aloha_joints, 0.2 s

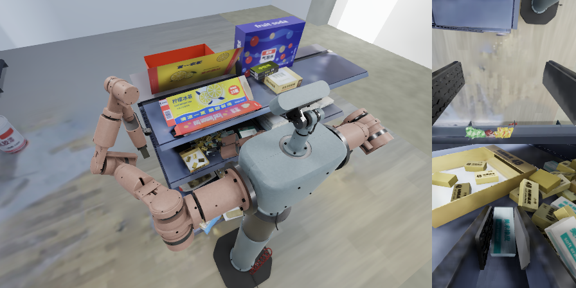R joints -77 90 63 -85 44 48 -46, 476 53 17, 44 74 -51, 87 -50 1, 20. L joints -157 -67 124 -104 -76 137 22, 423 408 305, -2 -2 -100, -100 -6 2, 82. Camera -227 369 1003, 58 -29 -76, -45 -89 0
[-2.740, -1.172, 2.171, -1.813, -1.320, 2.396, 0.390, 1.00, -1.350, 1.563, 1.094, -1.488, 0.774, 0.839, -0.801, 0.25]

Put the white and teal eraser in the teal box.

[-2.740, -1.172, 2.171, -1.813, -1.320, 2.396, 0.390, 0.99, -1.347, 1.557, 1.100, -1.550, 0.750, 0.888, -0.754, 0.18]
